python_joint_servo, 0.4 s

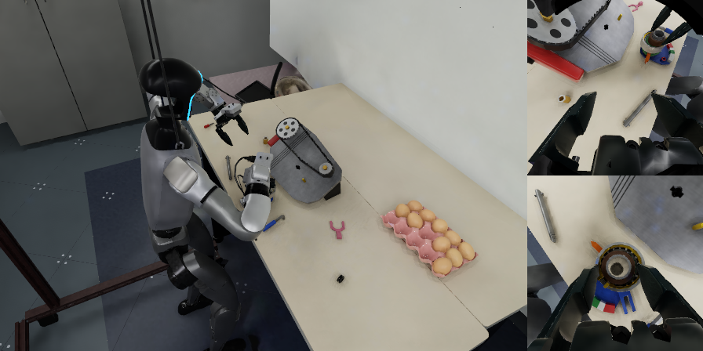R joints -52 -56 36 -33 92 65 -26, 244 -36 62, 35 53 -77, 82 -57 -2, 52. L joints -72 108 -84 -22 -70 4 -33, 239 179 108, 37 -64 -67, -86 -51 1, 81. Camera -68 -805 863, 28 68 -67, 93 -38 0
right.servo_j([-0.909, -0.977, 0.624, -0.568, 1.610, 1.132, -0.446])
right.gripper.move(0.052)
left.servo_j([-1.264, 1.885, -1.469, -0.392, -1.217, 0.070, -0.575])
left.gripper.move(0.081)

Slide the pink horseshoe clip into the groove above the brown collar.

right.servo_j([-0.948, -1.075, 0.525, -0.600, 1.795, 1.118, -0.533])
right.gripper.move(0.029)
